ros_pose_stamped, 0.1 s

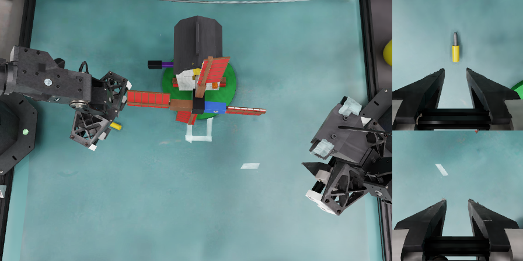R -80 -203 186, 27 39 -88, 82 -57 0, 26. L 15 188 65, 2 3 -100, 89 -45 0, 27. Camera -165 -11 786, 22 2 -98, 1 -100 -2
right_pose: {position: {x: -0.0803, y: -0.2027, z: 0.1860}, orientation: {x: -0.859, y: -0.449, z: -0.217, w: 0.115}}
right_gripper: {position: 0.0261}
left_pose: {position: {x: 0.0145, y: 0.1881, z: 0.0653}, orientation: {x: -0.851, y: -0.525, z: -0.014, w: 0.008}}
left_gripper: {position: 0.0266}

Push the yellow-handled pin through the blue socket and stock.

right_pose: {position: {x: -0.0806, y: -0.2025, z: 0.1860}, orientation: {x: -0.859, y: -0.449, z: -0.218, w: 0.115}}
right_gripper: {position: 0.0267}
left_pose: {position: {x: 0.0147, y: 0.1887, z: 0.0516}, orientation: {x: -0.851, y: -0.525, z: -0.016, w: 0.011}}
left_gripper: {position: 0.0270}
